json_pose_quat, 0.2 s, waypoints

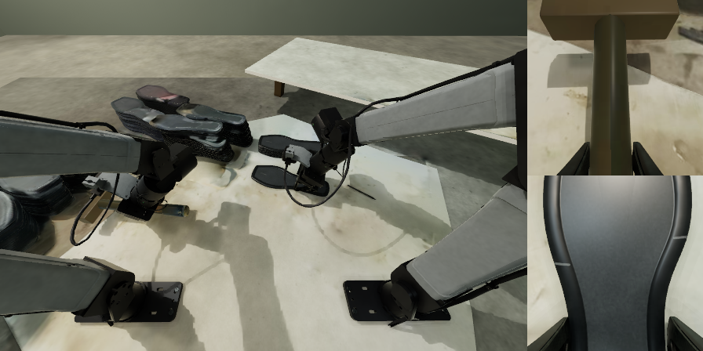R 311 -115 21, 13 41 -90, 95 -30 0, 61. L 200 334 55, 7 70 -71, 99 -11 -1, 27. Camera -14 0 463, 61 0 -79, 0 -100 0
{"right": {"position": [0.311, -0.115, 0.021], "rotation": [0.128, -0.788, -0.576, -0.177], "gripper": 0.061}, "left": {"position": [0.200, 0.334, 0.055], "rotation": [0.255, -0.690, -0.617, -0.279], "gripper": 0.027}}

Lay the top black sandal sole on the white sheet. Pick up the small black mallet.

{"right": {"rotation": [0.129, -0.788, -0.575, -0.176], "gripper": 0.021}, "left": {"position": [0.199, 0.335, 0.057], "rotation": [0.260, -0.690, -0.612, -0.285], "gripper": 0.000}}
